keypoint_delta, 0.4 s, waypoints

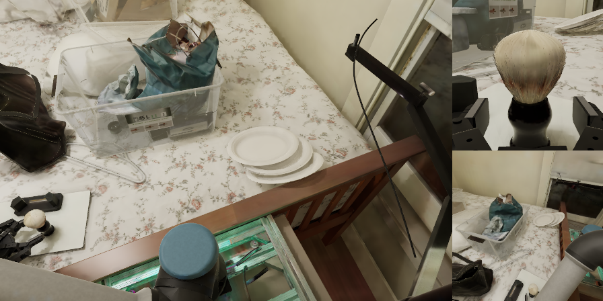R -564 818 319, 74 15 66, 67 -3 -74, 65. Camera 881, 0 80 59, 100 0 0

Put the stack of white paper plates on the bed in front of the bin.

R473436476497500504503501498
